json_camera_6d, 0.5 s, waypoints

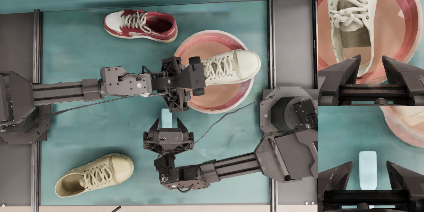R 30 49 774, 0 -74 68, 100 1 0, 56. L 93 -66 723, 61 -7 79, 15 99 -3, 33. Camera 854, 0 -3 -100
{"right": {"position": [0.030, 0.049, 0.774], "rotation": [0.010, -0.677, -0.736, 1.000, 0.009, 0.005], "gripper": 0.056}, "left": {"position": [0.093, -0.066, 0.723], "rotation": [0.777, -0.136, -0.615, 0.148, 0.988, -0.032], "gripper": 0.033}}

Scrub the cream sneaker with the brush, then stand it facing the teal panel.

{"right": {"position": [0.027, 0.050, 0.819], "rotation": [-0.007, -0.686, -0.728, 1.000, -0.020, 0.009], "gripper": 0.056}, "left": {"position": [0.134, -0.073, 0.777], "rotation": [0.776, -0.144, -0.615, 0.158, 0.987, -0.032], "gripper": 0.033}}
